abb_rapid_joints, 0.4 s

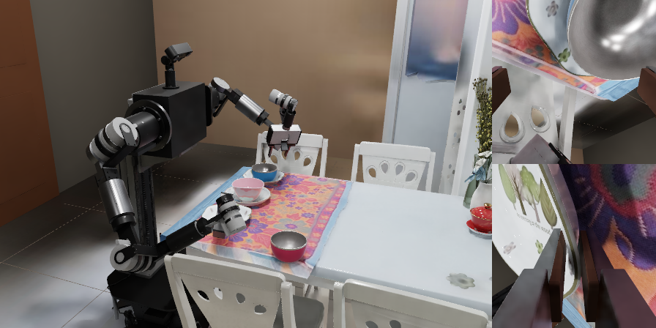R joints 131 -63 -108 -90 93 116 35, 336 -279 36, -33 66 -68, 7 -70 -71, 8. L joints -146 -91 147 -100 -80 143 -42, 391 279 144, -31 32 -90, -81 -58 7, 73. Camera 940 -1681 836, -32 88 -34, 94 34 0
T_ROB_R: MoveAbsJ [131.4,-62.5,-107.7,-90.3,92.8,116.3,34.5], vmax, fine, tool0;
T_ROB_R: g_MoveTo 7.6;
T_ROB_L: MoveAbsJ [-146.0,-90.9,146.8,-99.9,-80.1,143.3,-42.0], vmax, fine, tool0;
T_ROB_L: g_MoveTo 73.5;

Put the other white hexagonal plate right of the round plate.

T_ROB_R: MoveAbsJ [131.2,-62.5,-108.0,-89.8,92.5,116.2,33.6], vmax, fine, tool0;
T_ROB_R: g_MoveTo 27.7;
T_ROB_L: g_MoveTo 73.3;
